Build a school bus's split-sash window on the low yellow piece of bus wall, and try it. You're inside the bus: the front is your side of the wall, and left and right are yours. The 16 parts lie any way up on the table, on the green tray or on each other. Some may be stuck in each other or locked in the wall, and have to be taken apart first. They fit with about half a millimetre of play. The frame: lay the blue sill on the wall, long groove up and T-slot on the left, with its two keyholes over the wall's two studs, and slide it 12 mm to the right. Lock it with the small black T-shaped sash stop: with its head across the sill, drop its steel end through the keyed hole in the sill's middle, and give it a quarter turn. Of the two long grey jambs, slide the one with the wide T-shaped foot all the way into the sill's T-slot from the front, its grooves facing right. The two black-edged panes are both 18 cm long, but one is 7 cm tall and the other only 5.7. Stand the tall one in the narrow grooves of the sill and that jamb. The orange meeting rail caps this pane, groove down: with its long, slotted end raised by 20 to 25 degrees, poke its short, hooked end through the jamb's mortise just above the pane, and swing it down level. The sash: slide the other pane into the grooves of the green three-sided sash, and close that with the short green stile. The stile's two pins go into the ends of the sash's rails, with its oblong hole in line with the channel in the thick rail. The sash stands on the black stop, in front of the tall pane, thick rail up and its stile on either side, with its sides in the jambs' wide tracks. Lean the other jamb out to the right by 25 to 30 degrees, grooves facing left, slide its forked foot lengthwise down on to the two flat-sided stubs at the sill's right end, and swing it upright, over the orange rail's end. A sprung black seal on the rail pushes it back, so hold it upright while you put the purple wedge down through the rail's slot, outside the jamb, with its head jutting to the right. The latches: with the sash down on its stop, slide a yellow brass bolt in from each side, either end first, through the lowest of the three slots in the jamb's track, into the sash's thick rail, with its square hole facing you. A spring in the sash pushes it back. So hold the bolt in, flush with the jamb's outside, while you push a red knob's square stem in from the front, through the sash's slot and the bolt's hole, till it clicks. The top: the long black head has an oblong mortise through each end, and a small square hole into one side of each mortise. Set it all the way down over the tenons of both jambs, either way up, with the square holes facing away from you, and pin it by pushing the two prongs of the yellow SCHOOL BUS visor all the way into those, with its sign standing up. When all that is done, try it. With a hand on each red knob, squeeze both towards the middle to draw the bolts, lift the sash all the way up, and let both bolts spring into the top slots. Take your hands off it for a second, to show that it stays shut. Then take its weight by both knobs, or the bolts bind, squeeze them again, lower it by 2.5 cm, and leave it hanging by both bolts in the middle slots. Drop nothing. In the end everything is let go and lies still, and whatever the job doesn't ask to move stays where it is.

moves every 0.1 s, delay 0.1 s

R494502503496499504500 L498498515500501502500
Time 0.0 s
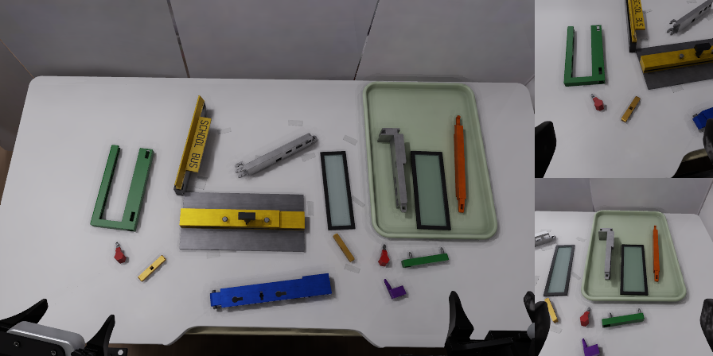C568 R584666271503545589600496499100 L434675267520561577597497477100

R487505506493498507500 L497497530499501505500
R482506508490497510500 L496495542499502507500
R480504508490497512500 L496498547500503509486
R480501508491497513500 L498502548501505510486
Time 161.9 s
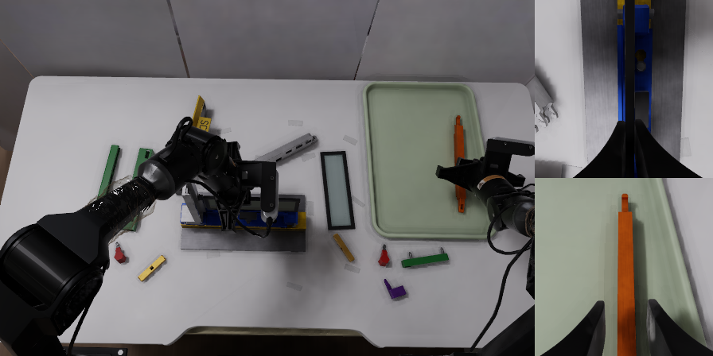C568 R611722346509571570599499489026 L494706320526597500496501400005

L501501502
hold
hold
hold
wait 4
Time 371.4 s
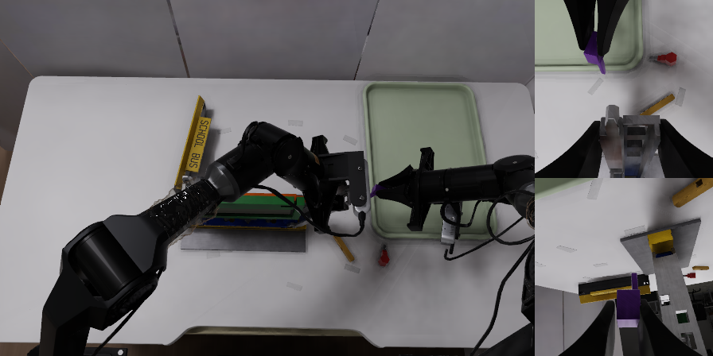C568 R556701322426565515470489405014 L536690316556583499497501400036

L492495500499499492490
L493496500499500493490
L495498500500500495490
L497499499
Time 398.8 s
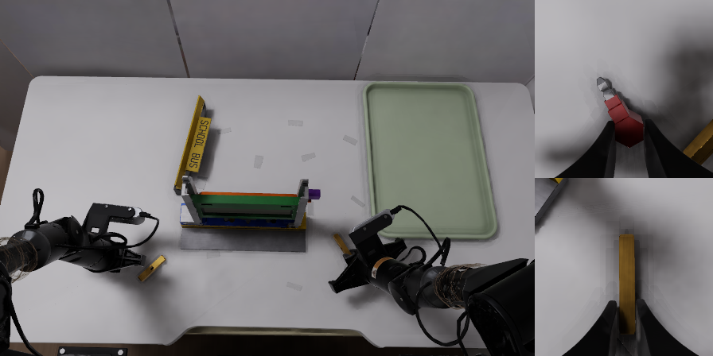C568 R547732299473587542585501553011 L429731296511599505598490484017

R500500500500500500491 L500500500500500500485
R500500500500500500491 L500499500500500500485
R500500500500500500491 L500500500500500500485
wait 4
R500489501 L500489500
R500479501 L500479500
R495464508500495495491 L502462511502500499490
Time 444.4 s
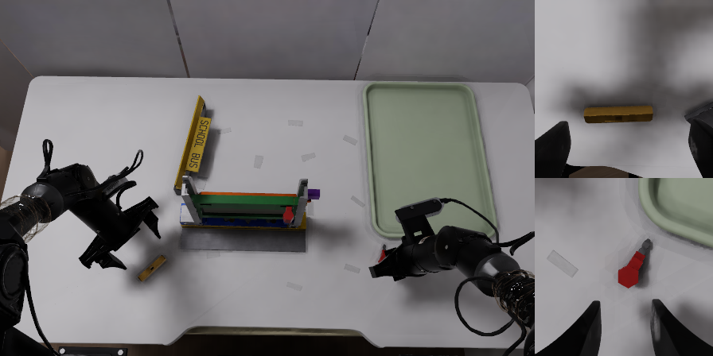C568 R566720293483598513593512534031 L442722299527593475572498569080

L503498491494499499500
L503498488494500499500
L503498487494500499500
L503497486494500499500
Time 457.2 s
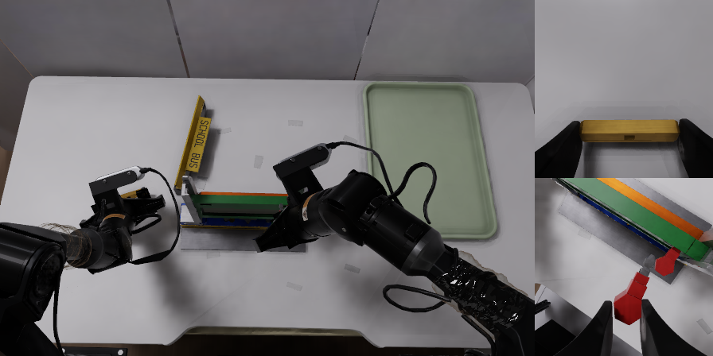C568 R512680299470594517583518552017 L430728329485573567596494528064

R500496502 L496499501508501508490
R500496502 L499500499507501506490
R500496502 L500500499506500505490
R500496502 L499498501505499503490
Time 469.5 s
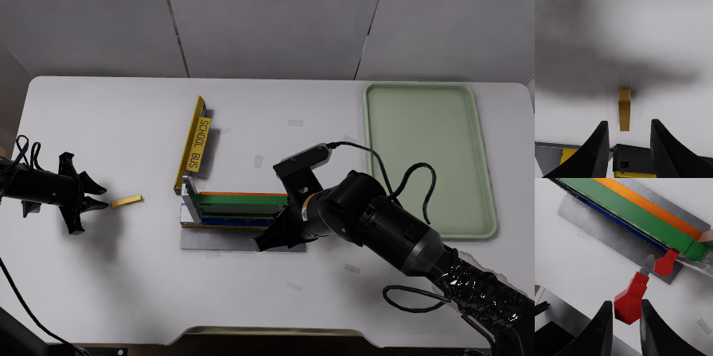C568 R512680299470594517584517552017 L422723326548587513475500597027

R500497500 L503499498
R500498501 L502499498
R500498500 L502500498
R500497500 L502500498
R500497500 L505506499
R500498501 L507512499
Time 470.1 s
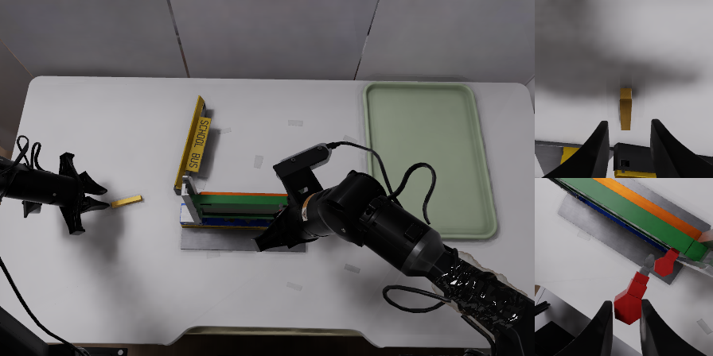C568 R512680299470594517584517552017 L422723325549586512474501597027

R500498500 L506512500
R500497500 L506512502
R500498500 L507510503
R500498500 L507510502
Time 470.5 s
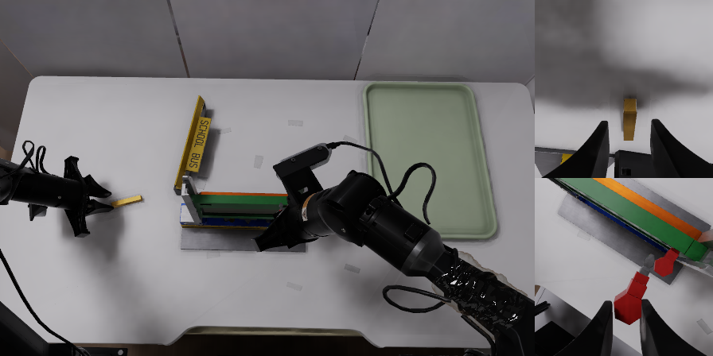C568 R512680299470594517584517552017 L424727325550586512474502597027

R500497501 L507509502
R500498501 L505507501
R500498500 L505507502
R500497500 L505507502
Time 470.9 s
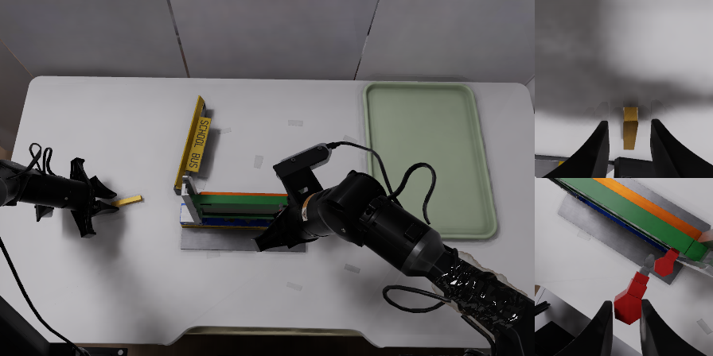C568 R512680299470594517584517552017 L425729326550586512474501597027

R500497501 L505507502
R500498501 L504505501
R500498500 L503503500
R500498500 L502501500
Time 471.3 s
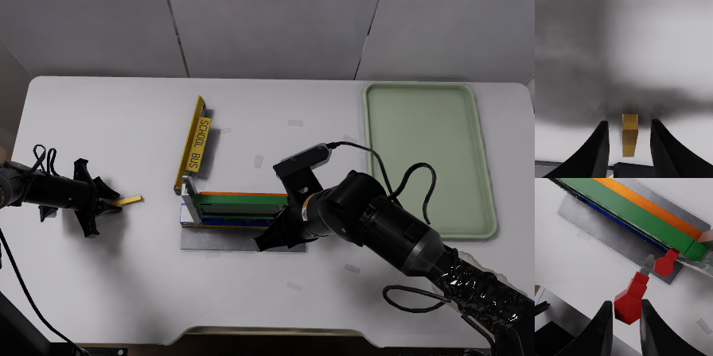C568 R512680299470594517584517552017 L426731326550586512474501596027

R500497501
R500498501
R500498500
R500497500
R500498500
R500498500
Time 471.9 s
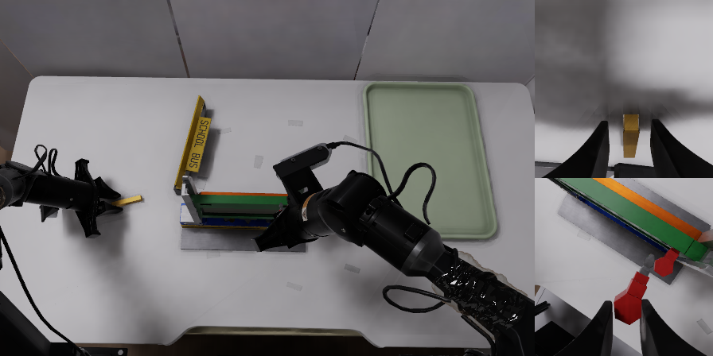C568 R512680299470594517584517552017 L427731326550586512474501597027

R500497500
R500497500
R500498500
R500498501
R500497500
R500497500
R500498501
R500498501
R500497500 L500500500500500500474
R500497500 L500500500500500500474
R500498501 L500500500500500500488
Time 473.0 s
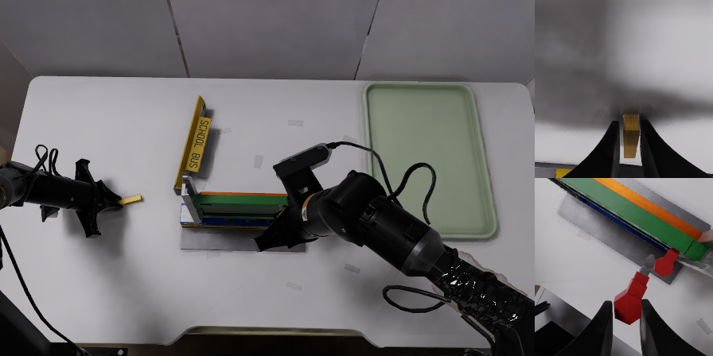C568 R512680299470594517584517552017 L427731326550586512474501597011

R500498500 L500500500500500500491
R500498500 L500500500500500500491
R500497500 L500500500500500500491
R500497501
R500498501
R500498500
R500498500
R500498501
R500497501
R500497500
R500498500
R500498500
R500498500
R500497501
R500497501
R500498500
R500498500 L500487500
R500498500 L499474501
R500498500 L508460499500503500491
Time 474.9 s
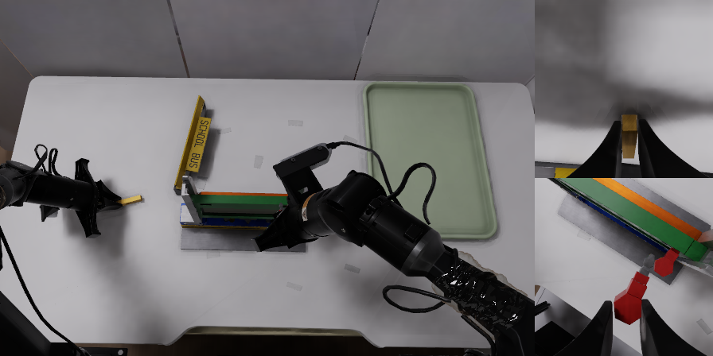C568 R512680299470594517584517552017 L427729326549586513473501596010

R500498501 L517452498501507499491
R500498501 L527450495501511499491
R500498500 L532452492501513499491
R500498500 L535455488500514499491
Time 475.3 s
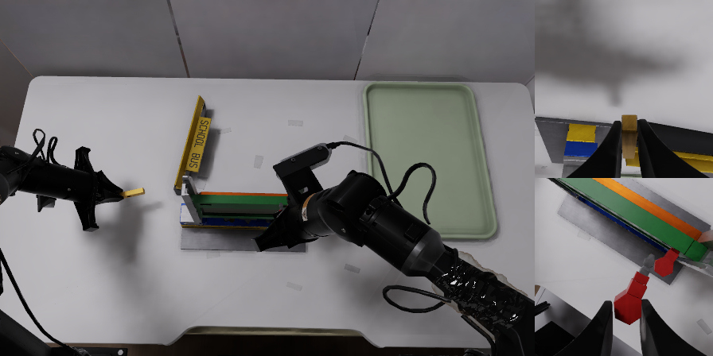C568 R512680299470594517584517552017 L434714325551585510482500598010

R500498500 L536456485500514499491
L536459482499513500491
L537460480499513501491
L528472485499509501491
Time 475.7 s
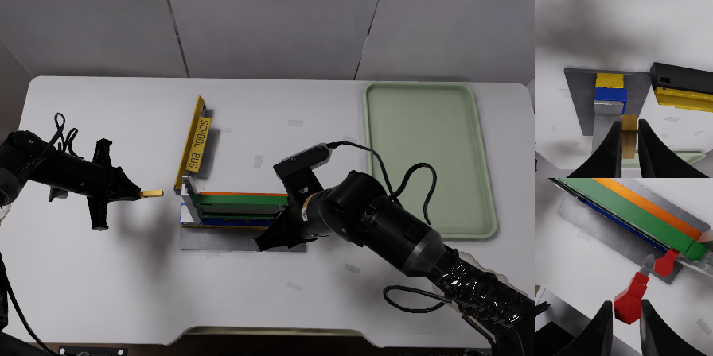C568 R512680299470594518584517552017 L447701319553585501497500600010

L517482490500506501491
L509490495
L506493497
L506493497
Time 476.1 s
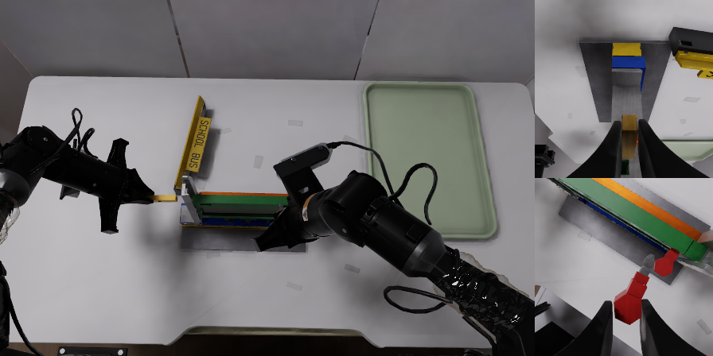C568 R512679299470594518584517552017 L452697317553585499502500600010

L506494497500502501491
L505495498
L502496498
L500496499
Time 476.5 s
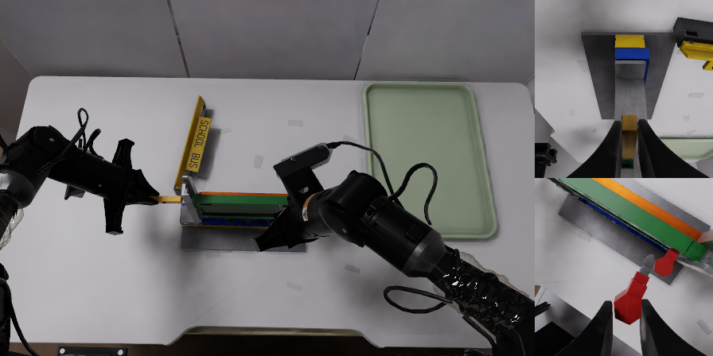C568 R512679299470594518584517552017 L454697316553585498503501600010

L499496500
L499496500
L498496500
L498496500
L498496500
L498496500
L498496500
L499496500
L499497501
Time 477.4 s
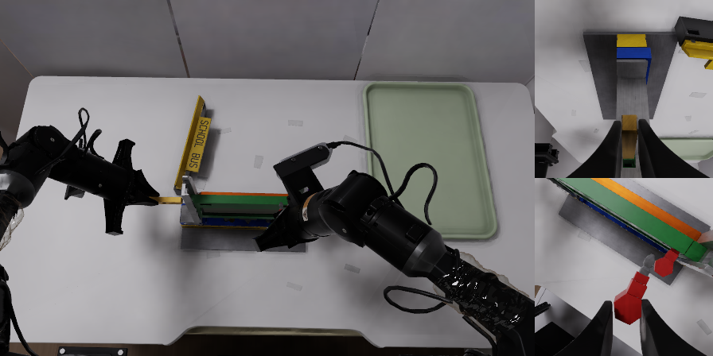C568 R512679299470594518584517552017 L454696316552585497504501600010

L499498501
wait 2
L503499501
L506499500500500499491
L508500500
L506500500
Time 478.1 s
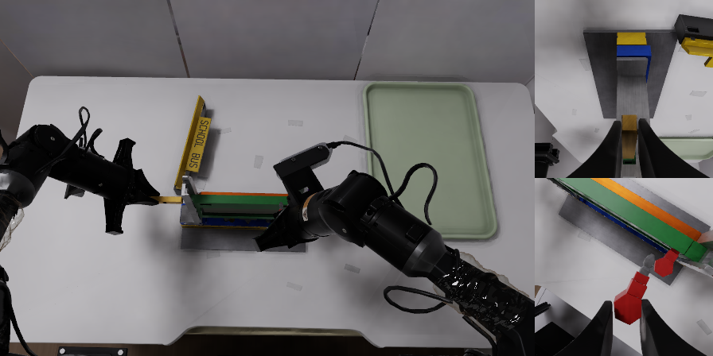C568 R512679299470594518584517552017 L455696316552585497504501600010

L504500501
L503500501
L503500502
L503500502
L503500501
L502500502
L502500502
L502500501
L502500502
L502500502
L502500502
L502500502
L502500502
L502500501
L502500501
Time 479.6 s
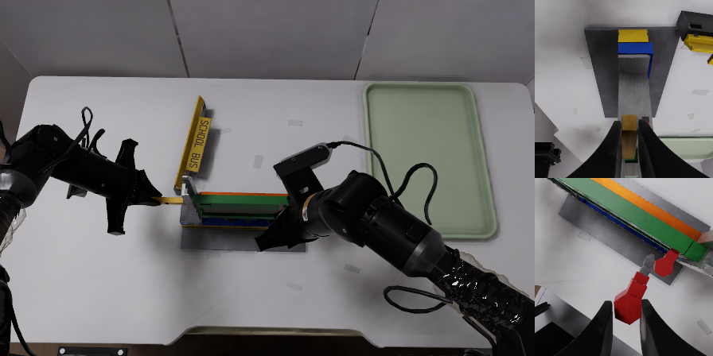C568 R512679299470594518584517552017 L456695315552585497504501600010

hold
hold
hold
hold
hold
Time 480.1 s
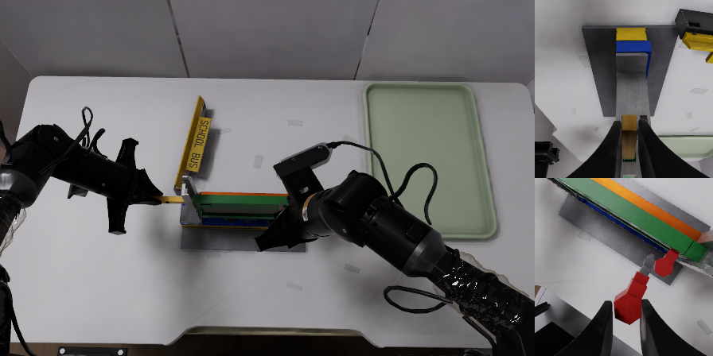C568 R512679299470594518584517552017 L456695316553585498504500600010

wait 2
L502500500
L504500500
L506500500
L506500500
L506500500
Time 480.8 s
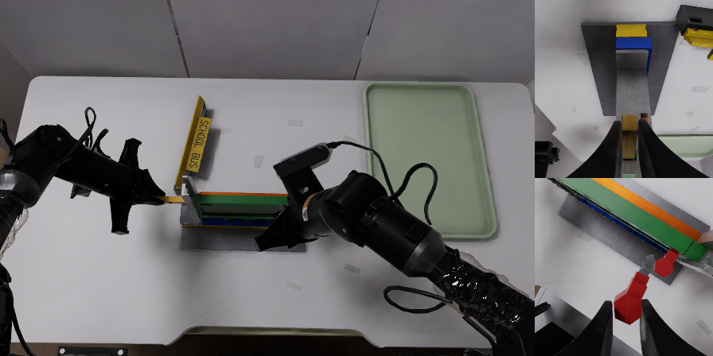C568 R512679299470594518584517552017 L458695316553585497504500600010

L505500500
L508500500
L510500500
L508500500
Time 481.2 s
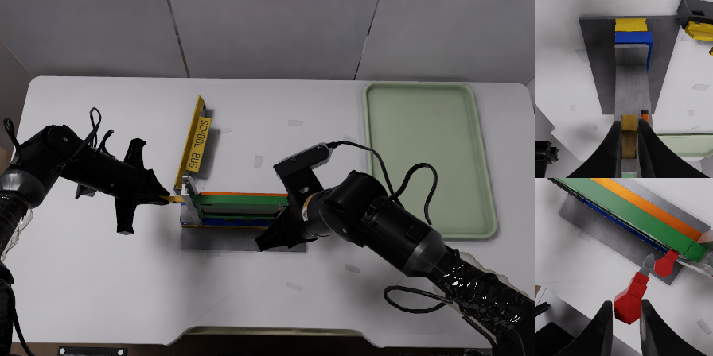C568 R512679299470594518584517552017 L460695316553585498504500600010

L508500500
L508500500
L508500500
L508500500
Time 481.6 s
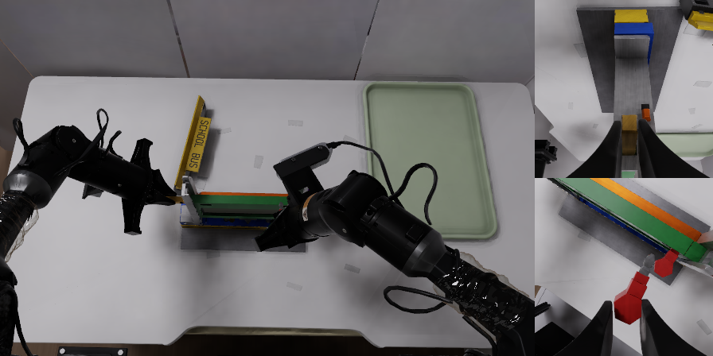C568 R512679299470594518584517552017 L463695316553585498504500600010

L509500500
L509500500
L506500500
L504500500
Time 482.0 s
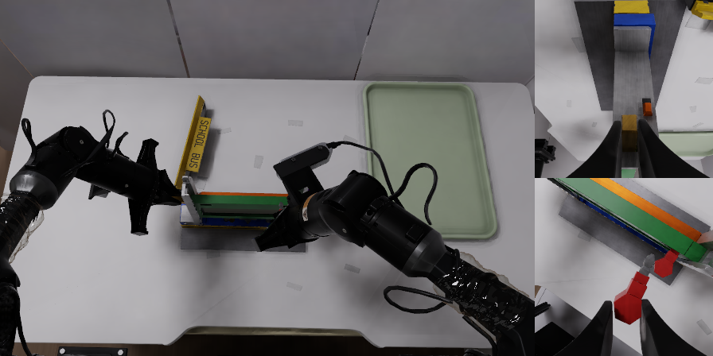C568 R512679299470594518584517552017 L465695316552585498504500600010

L502500501
L502500501
L501500501
L501499500
L501500501500500500514
L501500501500500500508
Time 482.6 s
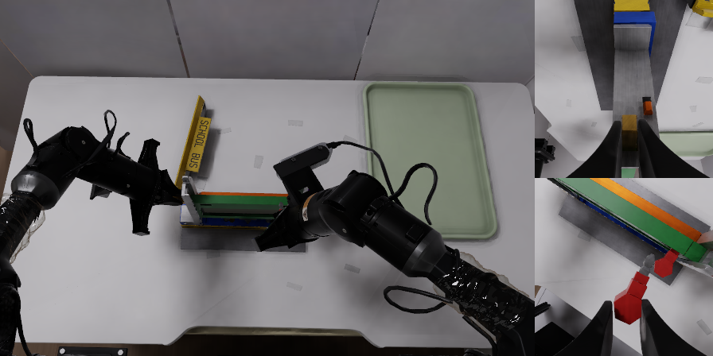C568 R512679299470594518584517552017 L465695316552585498504500600011

L501500501500500500505
hold
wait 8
L493495500
L485489500
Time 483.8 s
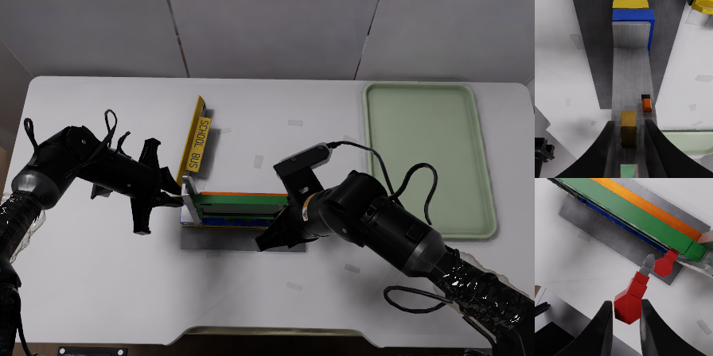C568 R512679299470594518584517552017 L466695316553585498504500600018

L481494498504501494500
L478500496509502489500
L480506494513503484500
L483508495515503482500
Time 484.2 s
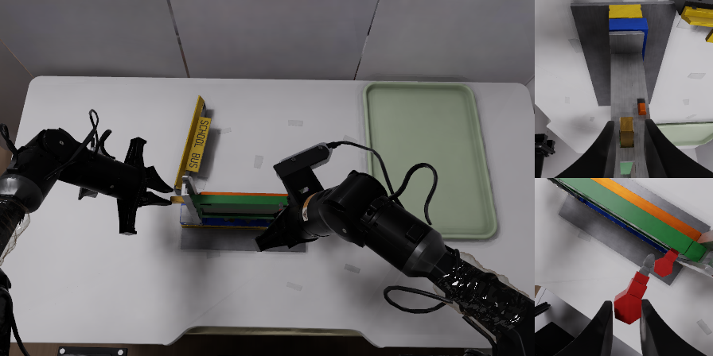C568 R512679299470594518584517552017 L459695316561579503504494600018

L490504498512502487500
L495501500508501493500
L499500499503500497482
L500501498500500499482
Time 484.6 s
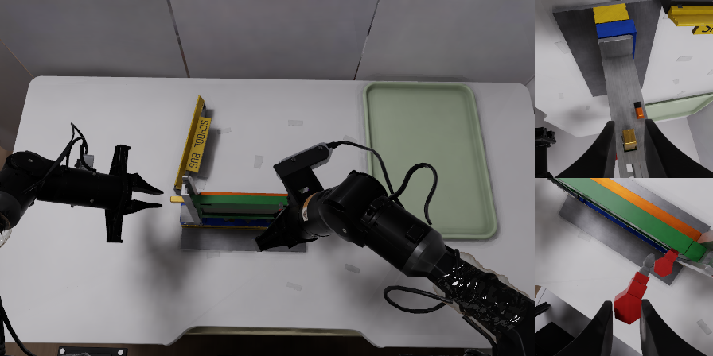C568 R512679299470594518584517552017 L457696316569572510503483598005

L500501497500500499495
L499501497
L499501498
L499501498
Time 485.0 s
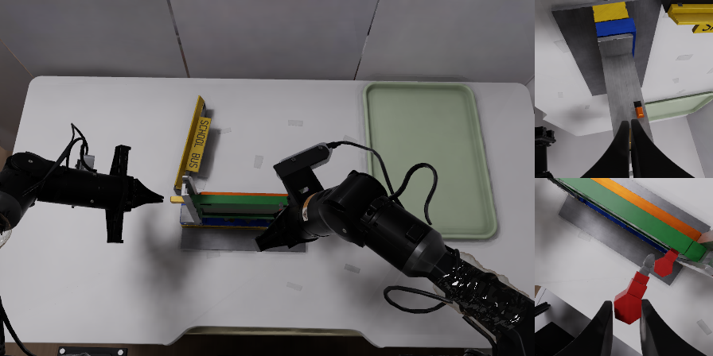C568 R512679299470594518584517552017 L457696316569572510504483598000

L504502497
L508504497
L513503498
L518502497
L519501497
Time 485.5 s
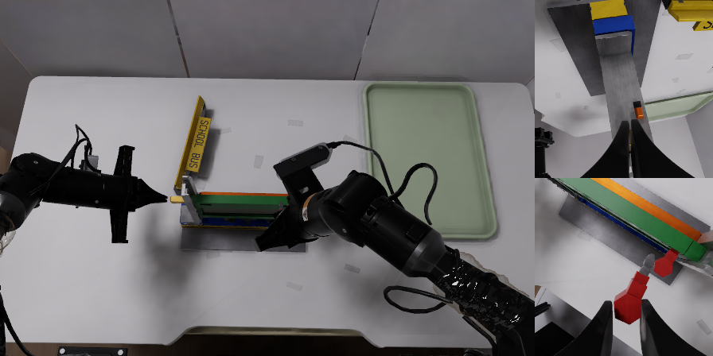C568 R512679299470594518584517552017 L460696316569572511504481598000

L517501497
L514501497
L511501496
L509500496
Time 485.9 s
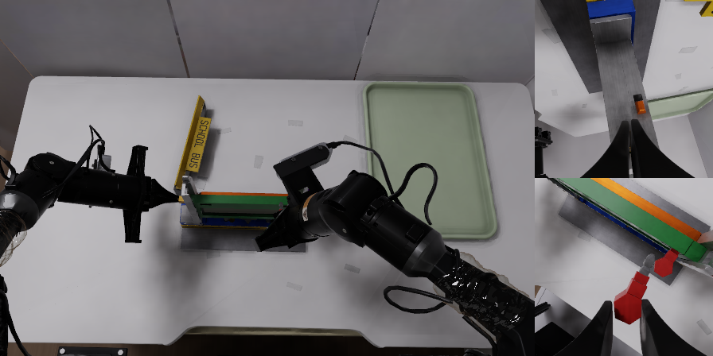C568 R512679299470594518584517552017 L464697316569572511504482598000

L508500496
L508500496
L509500496
L510499496
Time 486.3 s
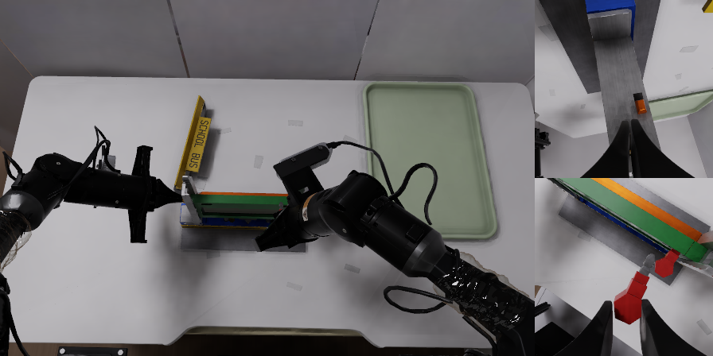C568 R512679299470594518584517552017 L466697316568572511503482598000

L508499495
L506499495
L505498495
L504498495
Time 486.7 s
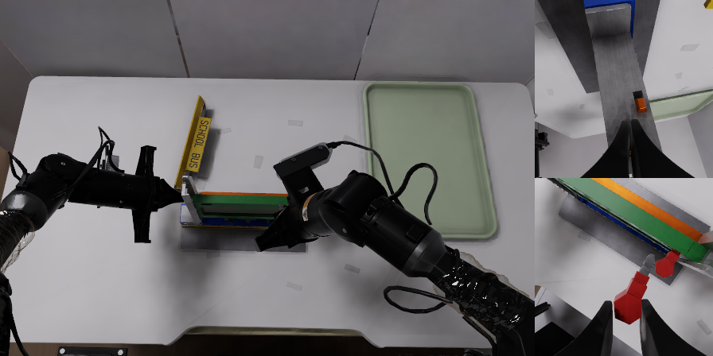C568 R512679299470594518584517552017 L467697316568572511503482598000

L504499495
L504499495
L504499495
L504499495
L504499495
L503498496
